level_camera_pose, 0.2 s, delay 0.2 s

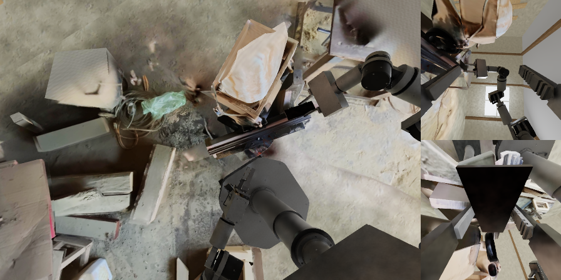R 376 904 158, -39 86 -33, 33 -20 -92, 45. L 124 723 -75, 42 4 91, -2 -100 5, 78. Camera 2029, 0 100 4, 100 0 0
R594726290461586467533480408045 L531681231542504591498400505078

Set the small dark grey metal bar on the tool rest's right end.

R593731291461586467533480408000 L531681231542504590498400505078
